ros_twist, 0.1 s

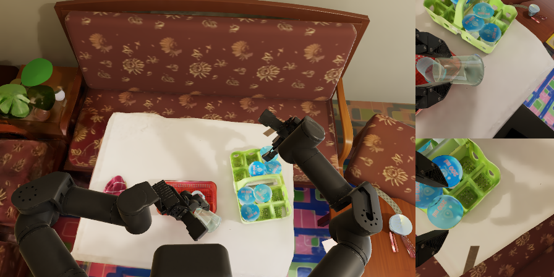R 572 -254 125, 14 22 -97, 84 -54 0, 75. L 295 -1 168, 6 -37 -93, -67 67 -31, 42. Camera 58 -40 1220, 45 3 -90, 6 -100 0

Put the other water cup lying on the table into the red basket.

right_twist: {linear: {x: 0.000, y: 0.000, z: 0.000}, angular: {x: 0.00, y: 0.00, z: 0.00}}
right_gripper: {position: 0.075}
left_twist: {linear: {x: 0.053, y: 0.064, z: 0.006}, angular: {x: 0.41, y: -0.47, z: -0.31}}
left_gripper: {position: 0.031}
